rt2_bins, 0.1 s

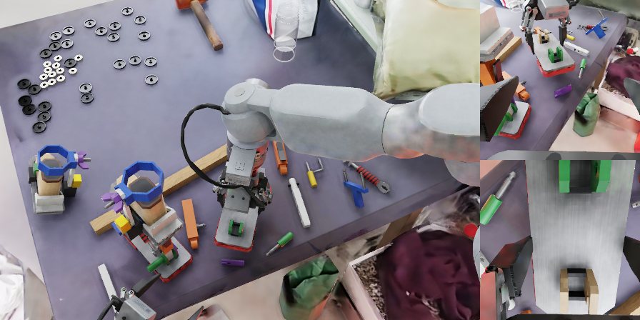R 557 -157 80, -6 9 -99, 60 80 3, 76. L 399 29 202, 46 -82 -35, -88 -48 0, 95. Camera 107 52 1030, 50 -23 -84, -42 -91 0

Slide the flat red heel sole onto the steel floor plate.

0 131 126 125 128 129 131 95 128 128 128 128 128 128 11
